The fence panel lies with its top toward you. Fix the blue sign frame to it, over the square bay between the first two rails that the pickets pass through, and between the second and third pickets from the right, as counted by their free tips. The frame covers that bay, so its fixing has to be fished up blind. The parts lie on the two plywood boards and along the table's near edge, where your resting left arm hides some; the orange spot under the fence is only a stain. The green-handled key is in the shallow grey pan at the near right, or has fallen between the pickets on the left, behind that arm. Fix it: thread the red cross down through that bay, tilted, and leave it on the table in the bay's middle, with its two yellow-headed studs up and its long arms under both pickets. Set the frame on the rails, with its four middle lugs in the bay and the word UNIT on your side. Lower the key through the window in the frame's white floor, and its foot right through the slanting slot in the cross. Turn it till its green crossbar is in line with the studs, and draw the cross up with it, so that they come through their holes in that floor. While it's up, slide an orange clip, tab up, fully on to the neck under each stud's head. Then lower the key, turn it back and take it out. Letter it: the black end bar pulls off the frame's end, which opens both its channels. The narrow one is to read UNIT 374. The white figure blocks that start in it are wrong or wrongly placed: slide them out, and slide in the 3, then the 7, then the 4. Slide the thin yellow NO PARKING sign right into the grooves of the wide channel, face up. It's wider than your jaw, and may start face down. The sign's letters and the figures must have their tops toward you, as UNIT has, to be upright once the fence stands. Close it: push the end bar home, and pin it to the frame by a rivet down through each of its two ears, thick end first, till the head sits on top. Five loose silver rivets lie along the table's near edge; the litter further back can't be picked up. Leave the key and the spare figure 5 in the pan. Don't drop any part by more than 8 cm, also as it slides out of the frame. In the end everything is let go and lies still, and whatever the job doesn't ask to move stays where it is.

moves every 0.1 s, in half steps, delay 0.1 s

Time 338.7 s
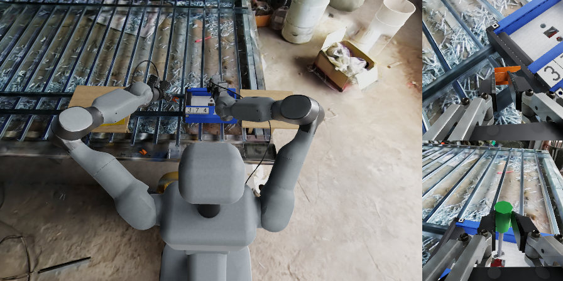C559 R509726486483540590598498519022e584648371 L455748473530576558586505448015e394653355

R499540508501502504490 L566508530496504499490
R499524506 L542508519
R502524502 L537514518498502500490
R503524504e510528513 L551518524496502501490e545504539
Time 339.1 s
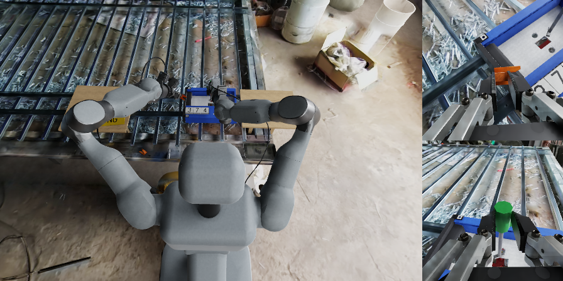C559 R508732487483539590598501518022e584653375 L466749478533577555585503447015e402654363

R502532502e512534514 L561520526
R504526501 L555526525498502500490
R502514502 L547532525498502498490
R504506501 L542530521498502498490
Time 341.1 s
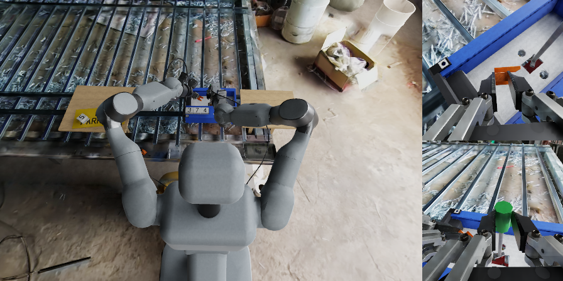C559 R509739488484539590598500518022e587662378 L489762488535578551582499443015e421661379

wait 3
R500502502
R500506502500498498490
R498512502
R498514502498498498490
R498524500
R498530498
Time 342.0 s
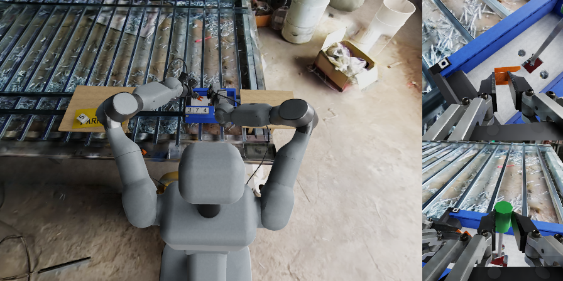C559 R509741488483540590598500519022e587663378 L489762488535578551582499443016e421661379

R497542496
R496546499e500538514
R497562496e501550518
R500560498
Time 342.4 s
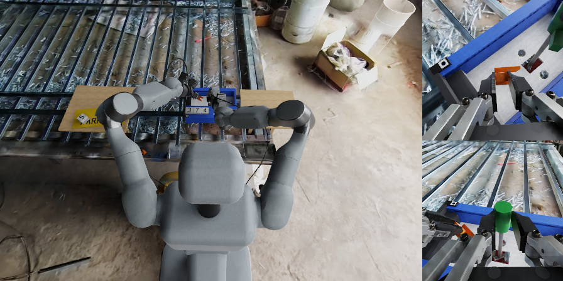C559 R509748488483540590598499519023e586667380 L489762488535578551582499443016e421661379

R500538500
R498530500
R496528501
R498524498
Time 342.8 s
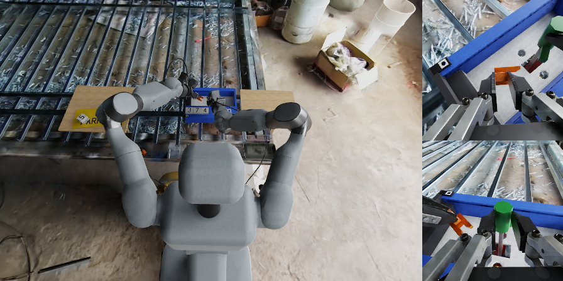C559 R509756489483540590598499519023e586673382 L489762488535578551582499443016e421661379

R498520498e505524503
R496518499e507526505
R500518498
R500512498
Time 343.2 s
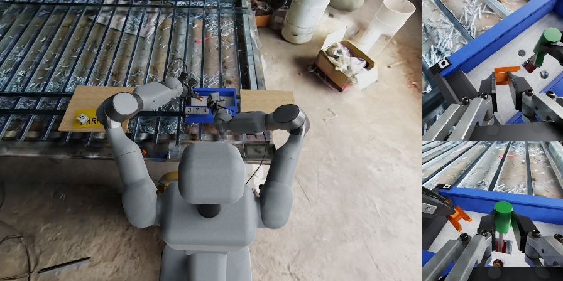C559 R509759488483540590598499519023e586677383 L489762488535578551582499443016e421661379

R500512500
R498514500
R498516498
R495518497
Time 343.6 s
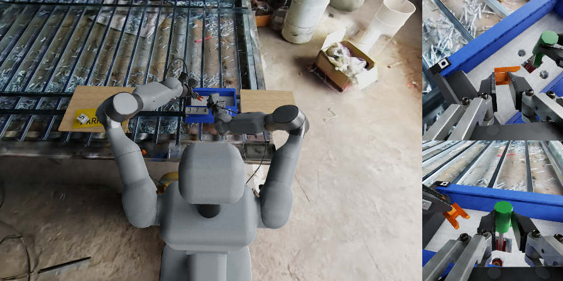C559 R509761489483540590598499519023e586678383 L489762488535578551582499443016e421661379

R497516496
R496510499e504516501
R496504499e504514501
hold
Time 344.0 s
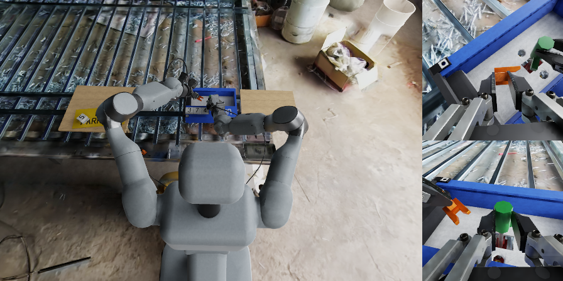C559 R509763488483540590598499519023e586680384 L489762488535578551582499443016e421661379

hold
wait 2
R498502498500494500490
R498502498500490500490
R502504500500486498490
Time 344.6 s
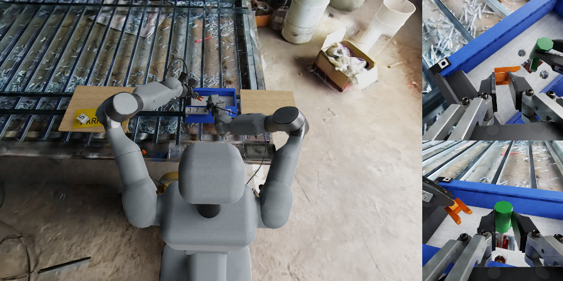C559 R508763488480540590598500522022e588681383 L489762488535578551582499443016e421661379

R500502498500482498490
R504500501500478500490
R507500503500476500490
R511500504500476500490
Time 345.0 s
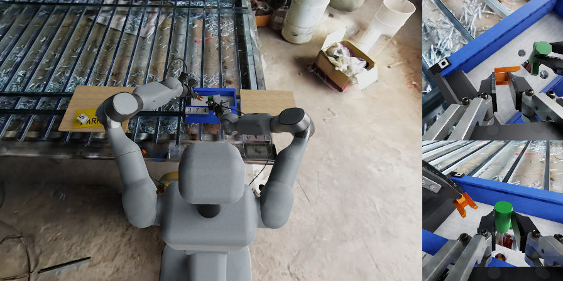C559 R507764488465540584592499539022e594680381 L489762488535578551582499443016e421661379

R507498503500476500490
R509498505502476500490e530512487
R507498505502476500490e526514488
R507502505500476500490
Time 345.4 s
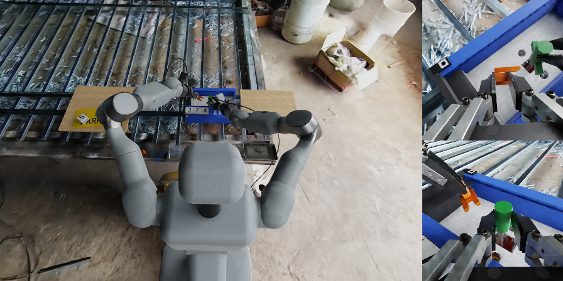C559 R507763487451540577584499554022e599681378 L489762488535578551582499443016e421661379

R503498506500474500490
R509500507500476500490
R511502506500476500490
R509502507500476498490
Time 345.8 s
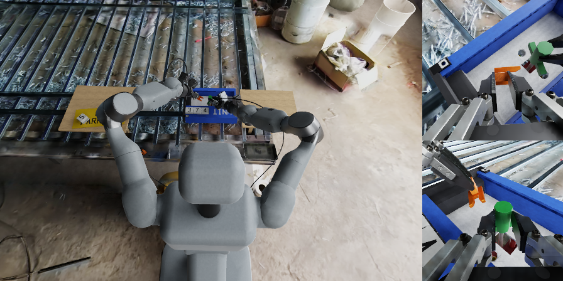C559 R506763487434540564570500572022e601684378 L489762488535578551582499443016e421661379

R510500509502476498490
R503500508502476500490e491526508
R503500508500478500490e487530510
R503500508500480500490
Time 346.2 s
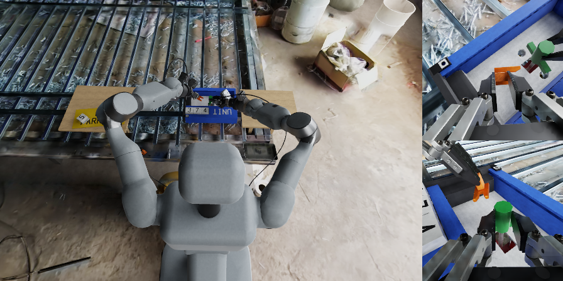C559 R507764487424541550555500583022e599688379 L489762488535578551582499443016e421661379

R501498508502480500490
R501498506502482500490
R501498508502484500490
R501498508500486500490
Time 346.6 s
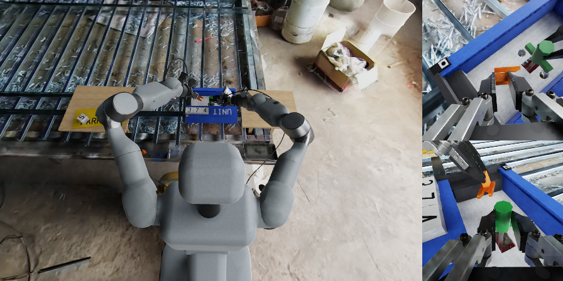C559 R507764487418541540544500590022e595692381 L489762488535578551582499443016e421661379

R501498506500486500490
R501498506502492500490
R501498508
hold
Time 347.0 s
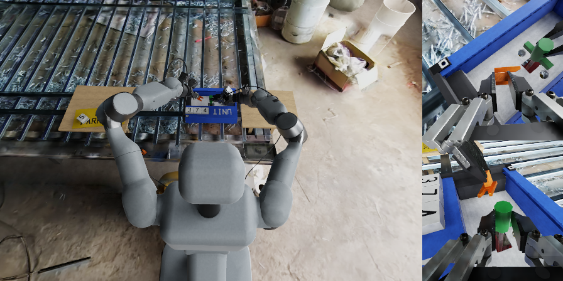C559 R508764487416541534537499593022e591695383 L489762488535578551582499443016e421661379

R496498499
R494498499
R494498499
R493498497
R495498497
R496498499
hold
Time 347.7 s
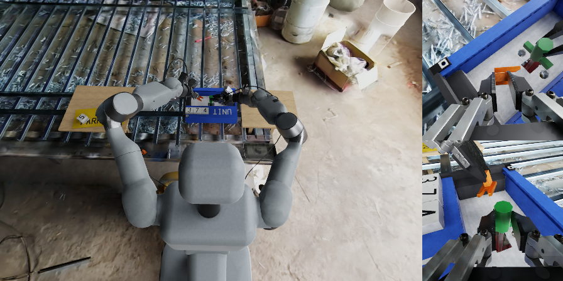C559 R508764487415541534537499593022e591695383 L489762488535578551582499443016e421661379

hold
R496498499
R496498499
hold
R500498500500496502490
hold
R505502505500498502490
R502494502
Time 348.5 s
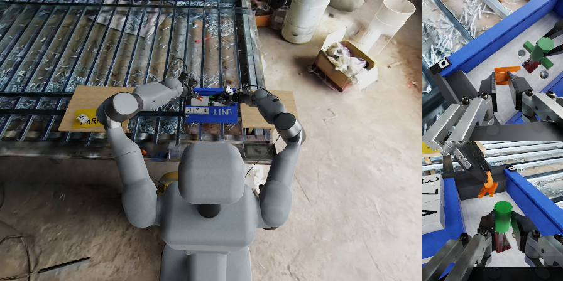C559 R508763487414540532535499594022e590696384 L489762488535578551582499443016e421661379

R500490502
R500486500
R504488499500504500490
R506492497500508500490
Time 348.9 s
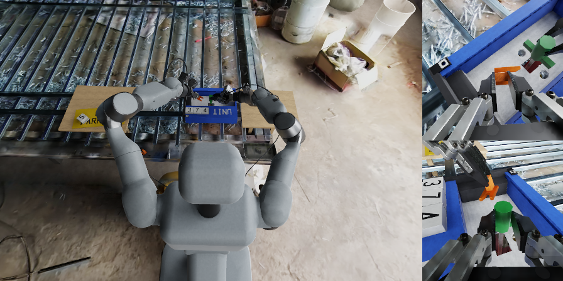C559 R508762487414539532535499594022e590696384 L489762488535578551582499443016e421661379

R505494493500506500490
R501496492
R499498496
hold
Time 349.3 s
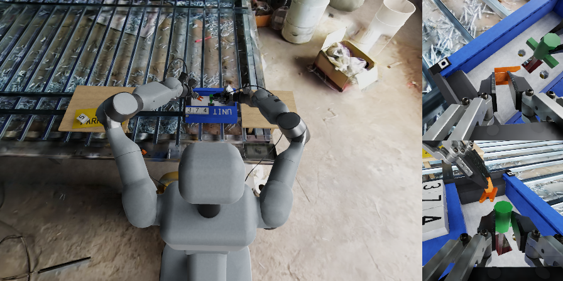C559 R508761487415539535538499593022e593693382 L489762488535578551582499443016e421661379

hold
R504500501
R504500501
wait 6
R502498500
R504498501498502502490
R504496501
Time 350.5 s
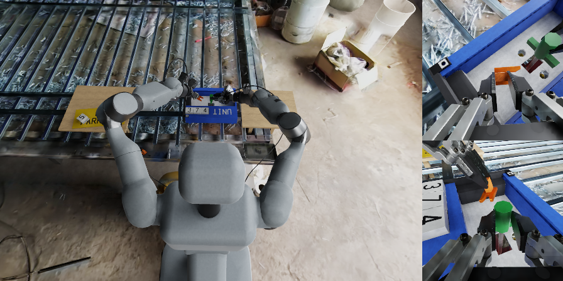C559 R509760487415539535538499592022e594693382 L489762488535578551582499443016e421661379

R502498502499502504490
R498490500
R498486500
R500480500
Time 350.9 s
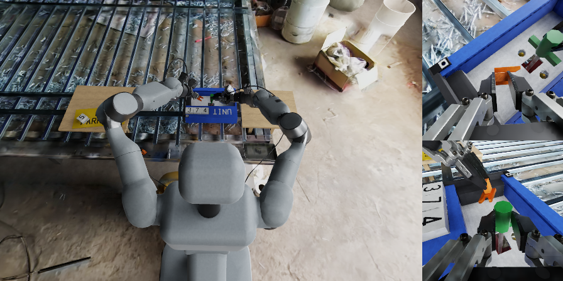C559 R509760487415538536539500592022e594693382 L489762488535578551582499443016e421661379

R500480500
R504484501501500506490
R508488501500500510490
R511496502499500506490
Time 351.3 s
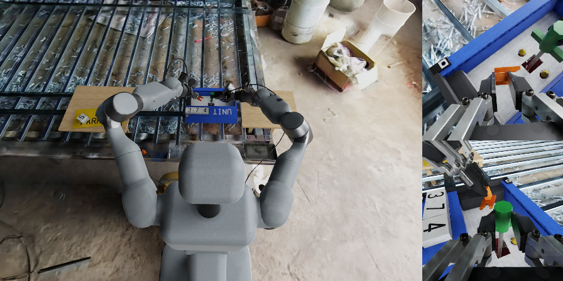C559 R509756487414536536539501592022e595692381 L489762488535578551582499443016e421661379

R512496502501500506490
R511492502502500510490
R511498502499502508490
R507496503
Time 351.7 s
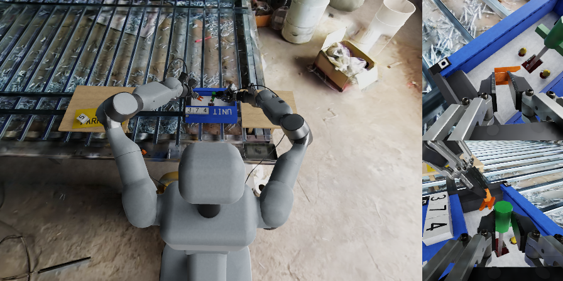C559 R512755487412531536539503592022e596695381 L489762488535578551582499443016e421661379

R500490502
R498492500
R498496500
hold
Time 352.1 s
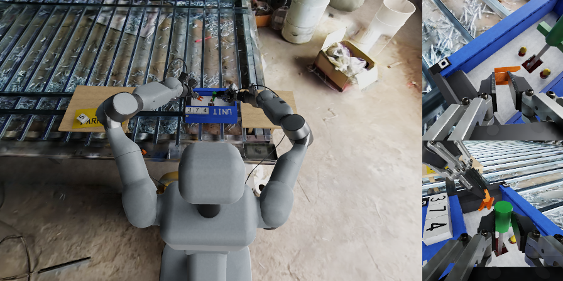C559 R512755487412531536539503592022e597695380 L489762488535578551582499443016e422661379

hold
L504502497498496500490
L505504495498490500490
L515506491498484500490
L520506489496478501490
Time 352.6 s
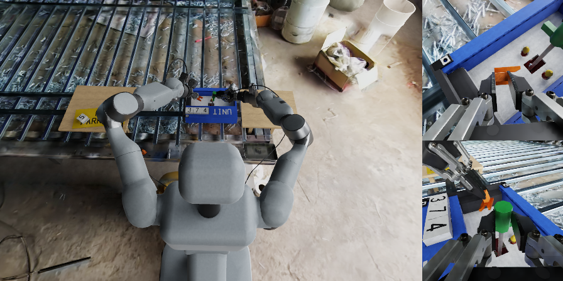C559 R512754487412531536539503592022e597695380 L489763488531579553587499451015e423661380

L526508486494472503490
L527510481494468503490
L533512478490470504490
L533514478485474505490
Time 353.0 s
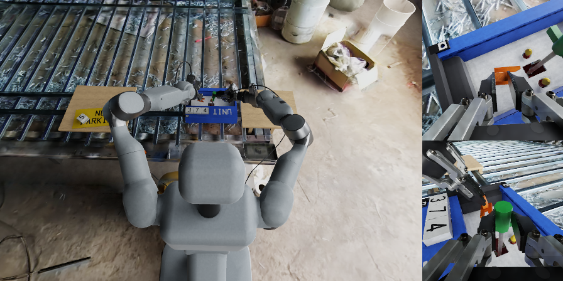C559 R512754487412531536539504592022e597695380 L492765486518582555595499470015e428661381

L532514483477480506490e533538525
L528512487470482505490e531554527
L533514491474486500490
L532516495480490501490
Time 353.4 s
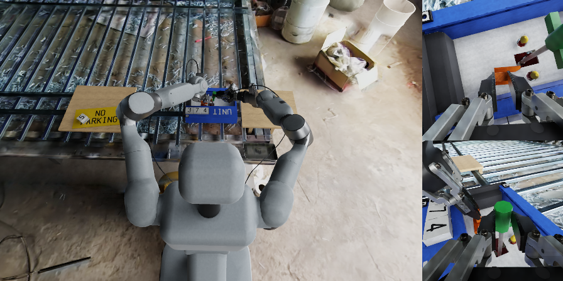C559 R512754487412531536539504592022e597695380 L497768481506591540599500485015e435667386

L518524499488494502490e519554519
L512528502e496562515
L513528496
L512520496
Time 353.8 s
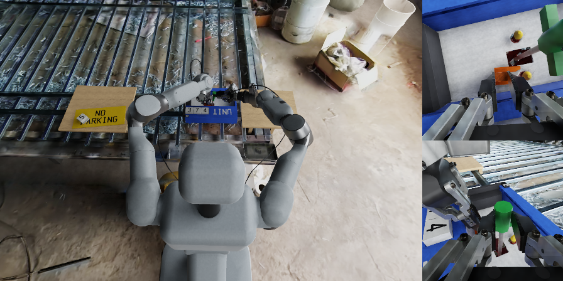C559 R512754487412531536539504592022e597695380 L501774480504594533599500488015e439676389

L510508500e497534507
L514504500e497540507
L520504497
L518502497
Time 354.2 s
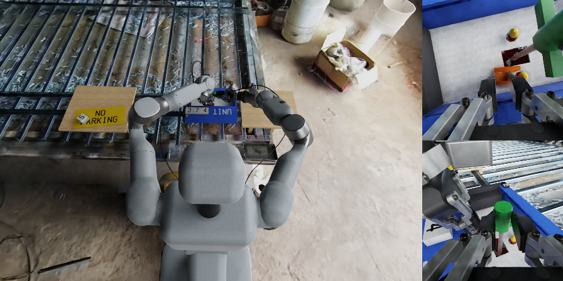C559 R512754487412531536539504592022e597695380 L503775480504594534599500488015e439681390

L517502495
L519502495e505528505
L521502494e503534506
L525502494
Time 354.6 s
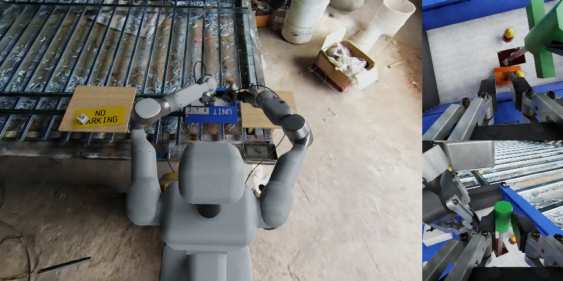C559 R512754487412531536539504592022e597695380 L504775480503594534599501488015e439684390

L521502494
L519502495
L519502495497500496506
L517502495
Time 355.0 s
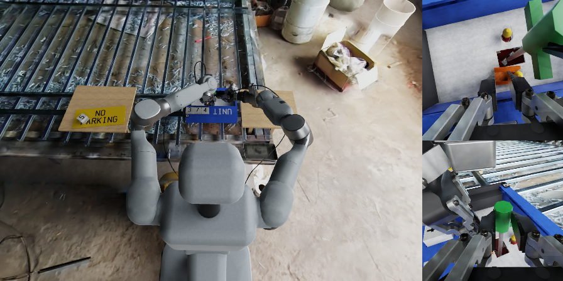C559 R512754487412531536539504592022e597695380 L504775480502594534599501489016e439685390

L517502495499502496514
L515502495499502496507e498520500
L507502495e498518500
L503504495
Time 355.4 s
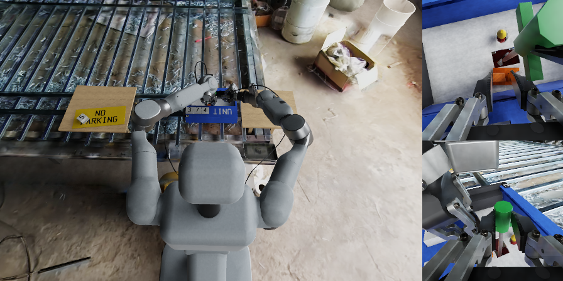C559 R512754487412530536539504592022e597695380 L506775480504594533599500488024e440687391

hold
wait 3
L502478498
L500454498
L492434489502498500500
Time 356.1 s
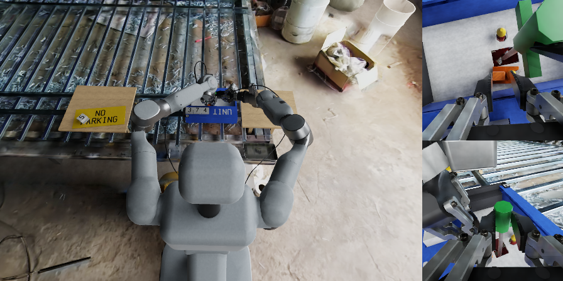C559 R512754487412530536539504592022e597695380 L507773479505595532599499489023e438686390

L478430479506496501500
L466432455508494501500
L459430434510492498500e406484471
L461444434510494498505e410500470
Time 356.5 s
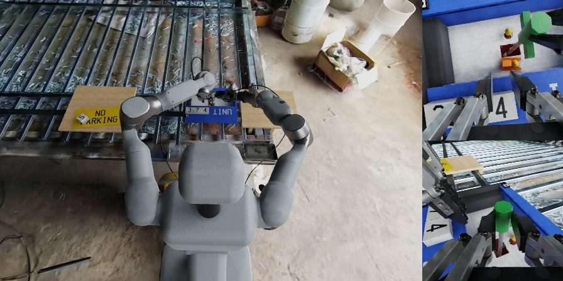C559 R512754487412530536539504592022e597695380 L498758471501593537600501495023e427678386

L470460440508494497505
L468468442508494499500
L480476467506498499500
L476484465506496499500
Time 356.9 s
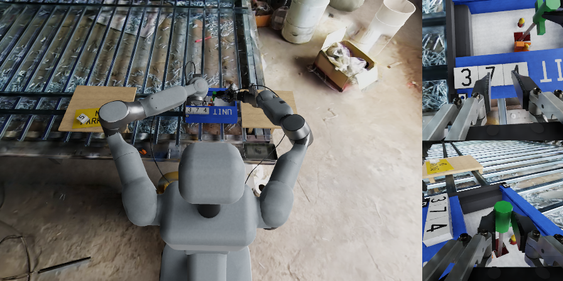C559 R512754487412530536539504592022e597695380 L492752462501591542600499499027e414678381

L461486458510490498500
L449484450512490500500e437510464
L474490466506496501500e464510478
L476498467506496497500
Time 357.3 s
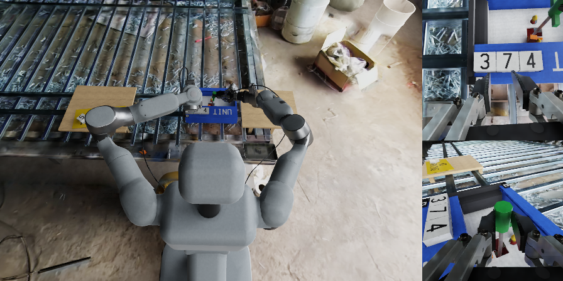C559 R512754487412530536539504592022e597695380 L484749453499588547600499505027e403678375

L457500460510490498500
L443504451510488500500
L468504465506494499500
L466504467506494499506
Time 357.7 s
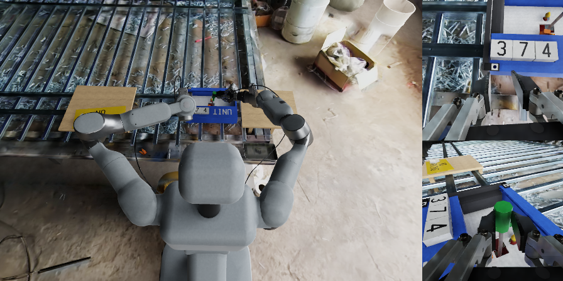C559 R512754487412530536539504592022e597695380 L476750447496585552599497512027e396680369

L453504461510488498506
L443510451508486499500
L466508465504492499500
L467510469504490499500e477488471
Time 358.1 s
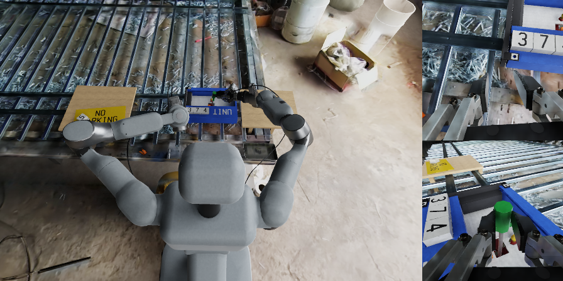C559 R512754487412530536539504592022e597695380 L466751438493582556598495520033e387681361

L453510463504486497500e472488464
L442512455504484497500
L465506473502490500500
L467510471500488498500
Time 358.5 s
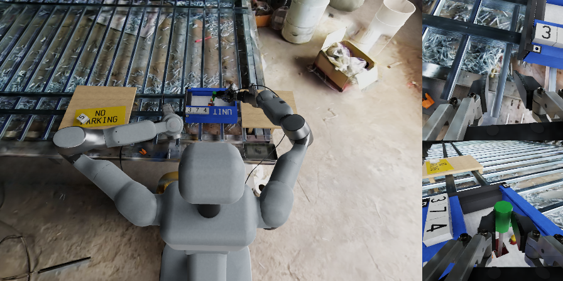C559 R512754487412530536539504592022e597695380 L458753432489581557595492529033e383681355

L452514465499480496500
L443520459499478496500e475494461
L446522458497478496505e478492463
L443522459495476495505
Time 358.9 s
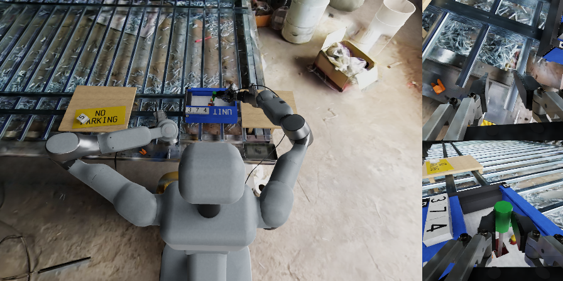C559 R512754487412530536539504592022e597695380 L448756425483582555590490542033e378681349

L445522460495476495500
L445526462493476495500
L447532464493476495500
L450530470495478495500
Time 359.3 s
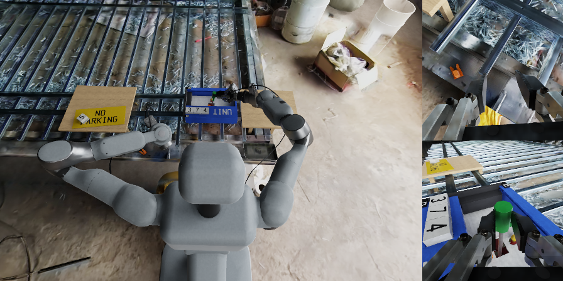C559 R512754487412530536539504592022e597695380 L436762416477585547579488560037e374684341

L453538473495480495500
L452546478495478495500e490502473
L459542483495480497500e493498483
L458544491495482497506
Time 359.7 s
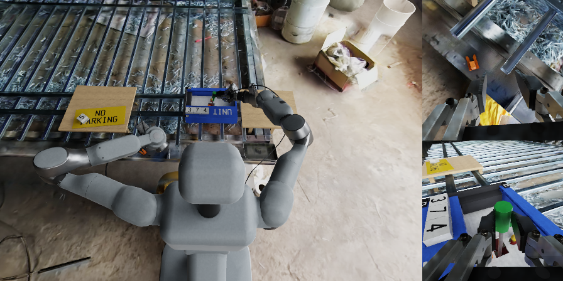C559 R512754487412530536539504592022e597695380 L427770411474588541570488571037e371686335

L463552496497484496506
L463554494495484497505
L477532496496490499500
L482524499498492498500
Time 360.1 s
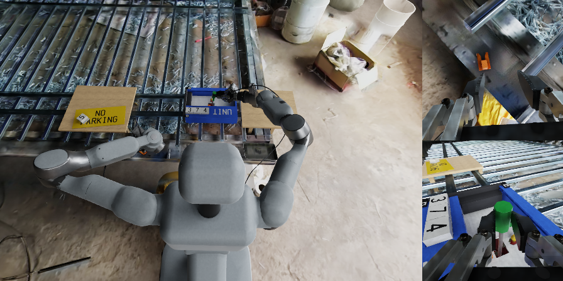C559 R512754487412530536539504592022e597695380 L422778411473589537563488577043e371687334

L484526501498492498500
L482528499498492498500
L484522501500494500500
L486518498498494500500
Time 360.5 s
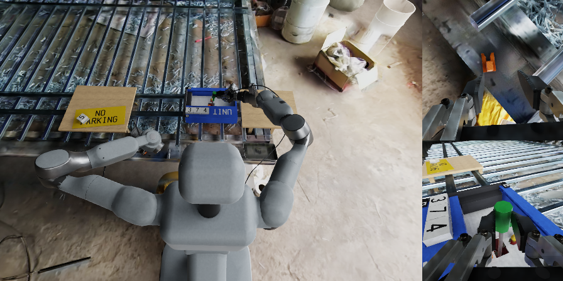C559 R512754487412530536539504592022e597695380 L419784411472590534559488580043e371689334

L488516500
L490514502500496500500
L492514501500496500500
L490514502500496500500
